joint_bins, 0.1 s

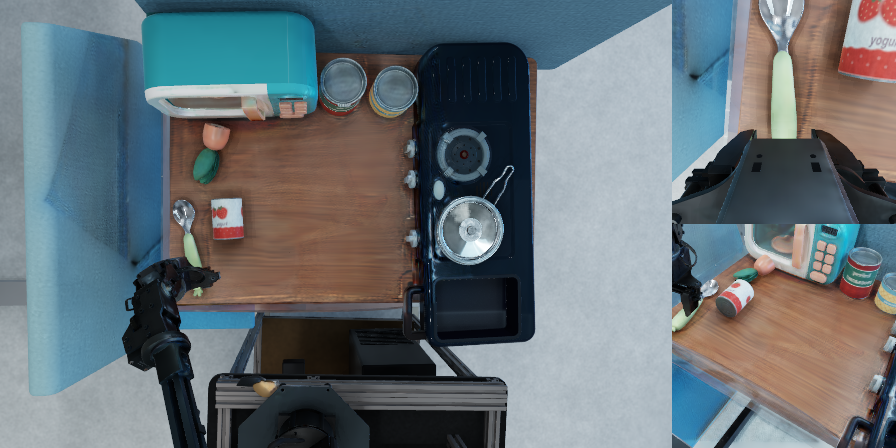R joints 37 15 28 1 44 24, 233 183 47, -1 0 -100, 22 -98 0, 40. Camera 348 19 743, -3 -7 -100, 6 -100 6

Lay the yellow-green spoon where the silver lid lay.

129 128 127 128 130 129 200
